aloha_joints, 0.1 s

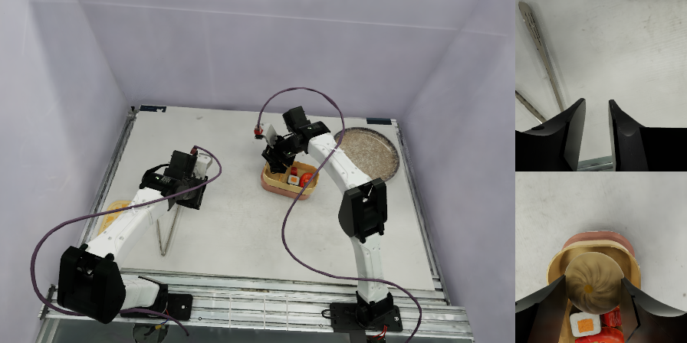R joints 26 131 122 -54 -27 -40, 448 -23 114, 17 57 -80, 95 -30 -1, 48. L joints -16 76 58 -42 0 0, 291 224 121, 48 -13 -87, -26 -96 0, 25. Camera -123 32 950, 54 0 -84, 5 -100 3
[-0.279, 1.335, 1.019, -0.729, -0.008, -0.003, 0.30, 0.447, 2.279, 2.126, -0.948, -0.466, -0.693, 0.58]

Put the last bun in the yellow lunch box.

[-0.279, 1.335, 1.019, -0.729, -0.008, -0.003, 0.31, 0.454, 2.263, 2.040, -0.857, -0.461, -0.686, 0.51]
